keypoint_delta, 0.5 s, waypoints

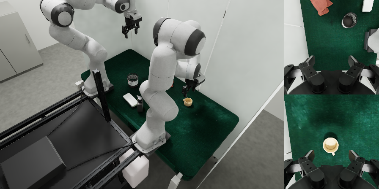R 343 965 874, 9 99 -11, -77 0 -64, 85. L -82 721 1254, 2 100 2, -76 3 -65, 85. Camera 1079, 0 75 67, 100 0 0

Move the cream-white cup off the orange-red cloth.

R502500502497500497503500503
